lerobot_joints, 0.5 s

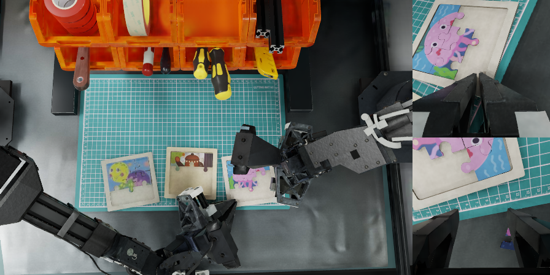R joints 22 3 38 -1 49 36, -109 -194 38, 2 0 -100, 98 -22 2, 41. L joints -35 47 -10 74 58 -98, -181 -83 19, 50 -69 -52, -86 -42 -27, 0. Camera -186 -10 790, 19 -3 -98, -2 -100 3
{"right_j1.pos": 22.4, "right_j2.pos": 3.2, "right_j3.pos": 38.3, "right_j4.pos": -1.2, "right_j5.pos": 48.8, "right_j6.pos": 35.8, "right_grip.pos": 72, "left_j1.pos": -35.2, "left_j2.pos": 47.0, "left_j3.pos": -10.4, "left_j4.pos": 73.7, "left_j5.pos": 58.1, "left_j6.pos": -98.0, "left_grip.pos": 0}

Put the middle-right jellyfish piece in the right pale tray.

{"right_j1.pos": 22.2, "right_j2.pos": -2.8, "right_j3.pos": 47.9, "right_j4.pos": 0.0, "right_j5.pos": 45.3, "right_j6.pos": 44.9, "right_grip.pos": 74, "left_j1.pos": -35.1, "left_j2.pos": 47.2, "left_j3.pos": -10.3, "left_j4.pos": 72.9, "left_j5.pos": 57.7, "left_j6.pos": -97.5, "left_grip.pos": 0}
